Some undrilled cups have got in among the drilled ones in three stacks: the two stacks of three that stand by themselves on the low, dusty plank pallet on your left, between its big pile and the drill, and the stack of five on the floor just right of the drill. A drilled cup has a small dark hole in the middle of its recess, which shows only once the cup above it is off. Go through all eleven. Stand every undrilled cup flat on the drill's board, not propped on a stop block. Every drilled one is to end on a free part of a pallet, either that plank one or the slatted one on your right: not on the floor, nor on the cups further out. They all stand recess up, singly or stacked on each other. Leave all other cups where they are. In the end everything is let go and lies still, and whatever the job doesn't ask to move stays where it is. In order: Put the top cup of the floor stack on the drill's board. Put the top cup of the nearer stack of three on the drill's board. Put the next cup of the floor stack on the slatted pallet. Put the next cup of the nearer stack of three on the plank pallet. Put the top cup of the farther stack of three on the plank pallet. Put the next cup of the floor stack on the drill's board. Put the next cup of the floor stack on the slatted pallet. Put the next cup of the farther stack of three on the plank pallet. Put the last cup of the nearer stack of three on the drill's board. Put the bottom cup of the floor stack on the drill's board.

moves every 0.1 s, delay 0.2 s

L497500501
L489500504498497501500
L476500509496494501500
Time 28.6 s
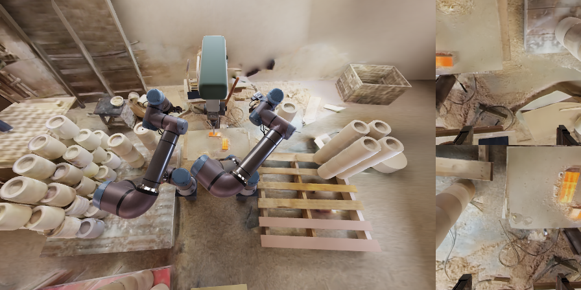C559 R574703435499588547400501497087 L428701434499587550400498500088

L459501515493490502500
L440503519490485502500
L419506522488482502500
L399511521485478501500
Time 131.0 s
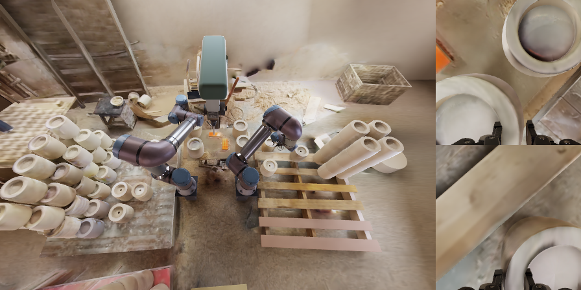C559 R651847456499600500429500570025 L445764447499600500430500429028

hold
hold
hold
R500494500
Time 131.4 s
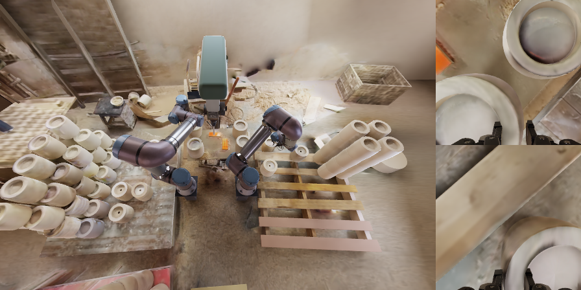C559 R651847456499600500429500570025 L445764446500600500430500429028

R500479502
R499454505
R497424507
R492396506
R485370503
R486393501
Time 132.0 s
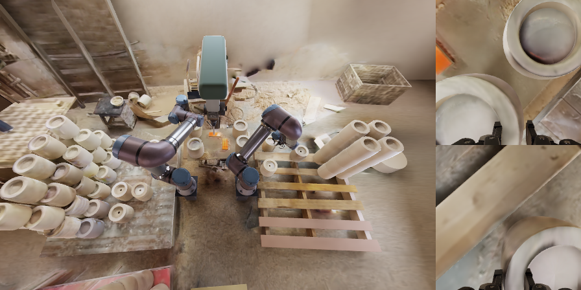C559 R651835457499600500429500570025 L445764446500600500430500429028

R478380495
R468370488
R472395488
R462382481
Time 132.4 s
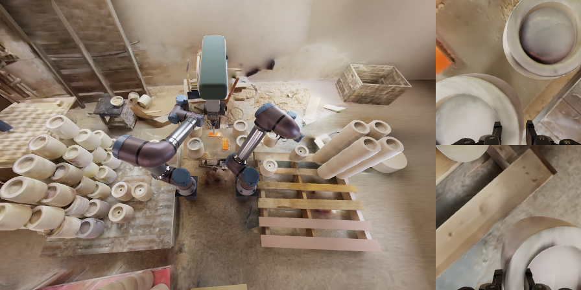C559 R647806457499600500429500570025 L445764446500600500430500429028

R453378473
R461403476
R453398469
R448403464
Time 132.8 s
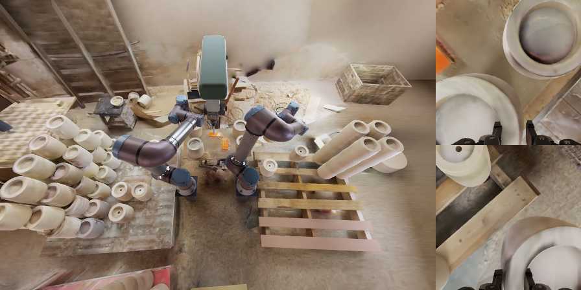C559 R638778453499600500429500570025 L445764446500600500430500429028

R445406461
R447416462
R457436468
R471458478
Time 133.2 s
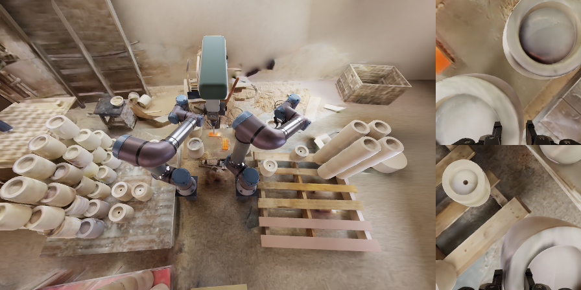C559 R626756444499600500429500570025 L445764446500600500430500429028

R482475487
R491487493
R496493497
R498496499
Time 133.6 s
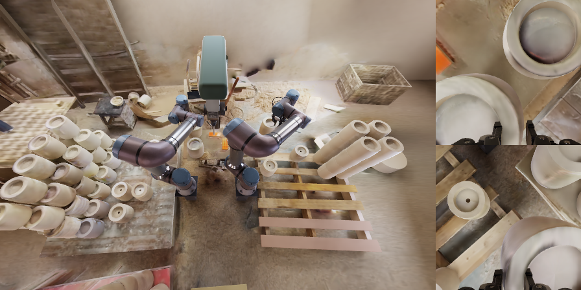C559 R619746439499600500429500570025 L445764446500600500430500429028

R499497500
R500498500
hold
hold
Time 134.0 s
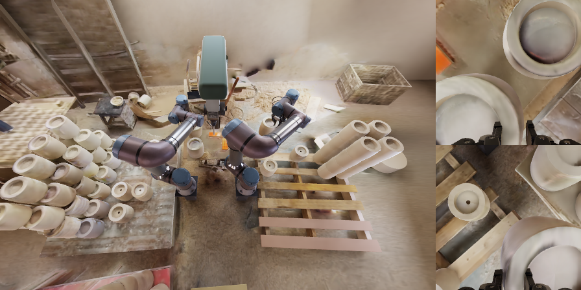C559 R618745439499600500429500570025 L445764446500600500430500429028

hold
R489497500
R460488496
R419476487
R376466471
R391471472
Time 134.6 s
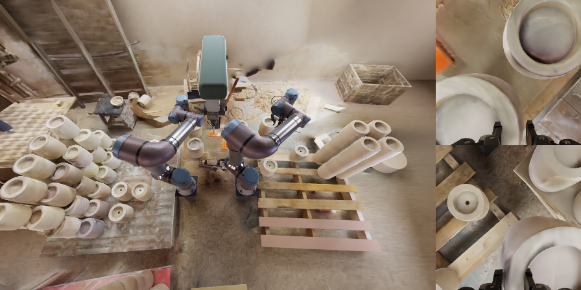C559 R613743439500600500429500570025 L445764446500600500430500429028

R369469453
R403479461
R386479440
R379482421
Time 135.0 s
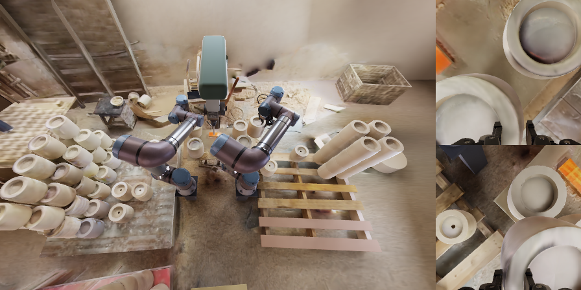C559 R584735431500600500429500570025 L445764446500600500430500429028

R402487432
R404491420
R419496421
R435499431
